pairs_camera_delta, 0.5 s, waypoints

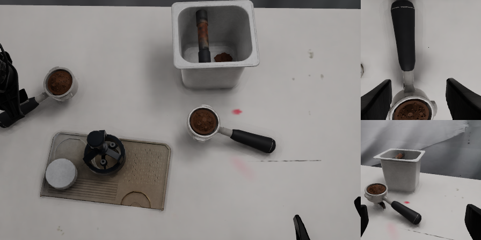R 243 154 691, -26 -84 48, 96 -25 8, 100. L -330 -64 852, 1 15 99, -44 -89 14, 55. Camera 899, 0 -35 -94

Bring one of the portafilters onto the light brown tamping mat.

L: position x=+2 y=+31 z=+79 rotation rx=-10.9 ry=+0.6 rz=-1.1 grip=-1
